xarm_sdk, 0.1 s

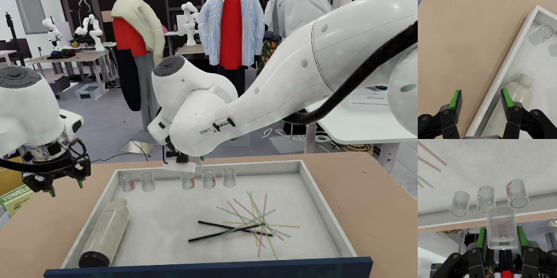R 620 30 145, 47 -5 -88, 10 99 0, 41. L 467 344 158, 37 20 -91, 48 -88 1, 55. Camera -97 -48 556, 89 4 -45, 1 -100 -7
right.set_servo_cartesian([619.6, 30.5, 144.7, -179.8, 28.0, 174.2])
right.set_gripper_position(426)
left.set_servo_cartesian([467.2, 343.5, 158.1, 179.6, -24.8, 28.9])
left.set_gripper_position(572)

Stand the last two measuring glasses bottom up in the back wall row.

right.set_servo_cartesian([629.6, 65.9, 133.0, -180.0, 31.1, 175.7])
right.set_gripper_position(9)
left.set_servo_cartesian([469.3, 341.4, 158.4, 179.7, -24.9, 29.2])
